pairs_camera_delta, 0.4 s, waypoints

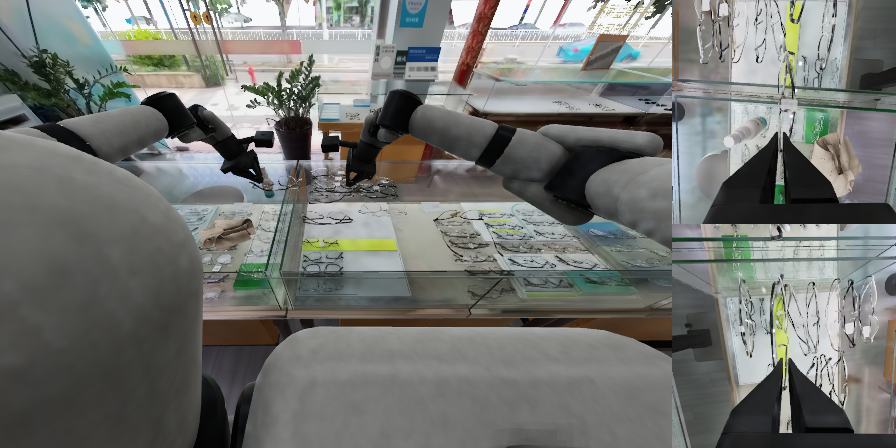R 39 -116 595, -34 57 75, 8 -78 63, 6. L -214 -125 592, 39 55 74, 8 78 -62, 5. Base. Camera 439, 0 -70 -71

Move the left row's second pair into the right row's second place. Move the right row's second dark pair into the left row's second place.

R: position x=-27 y=+26 z=+23 rotation rx=-0.2 ry=-2.2 rz=-2.0 grip=-5 | L: position x=-15 y=-1 z=+0 rotation rx=+0.2 ry=+1.0 rz=+1.0 grip=-5
